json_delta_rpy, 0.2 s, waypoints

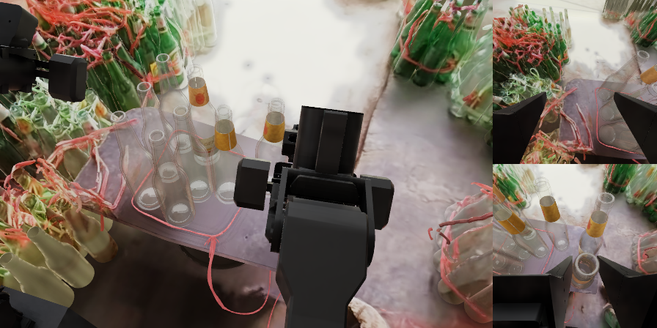R 289 -198 242, 69 7 -72, 10 -99 0, 26. L 357 233 282, 76 0 -65, 2 -100 1, 86. Camera -13 -195 696, 55 16 -82, 29 -96 0

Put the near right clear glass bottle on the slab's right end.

{"right": {"position": {"x": 0.0, "y": 1.0, "z": -2.0}, "rotation": {"roll": 0.0, "pitch": 0.1, "yaw": 0.3}, "grip": 0.54}}
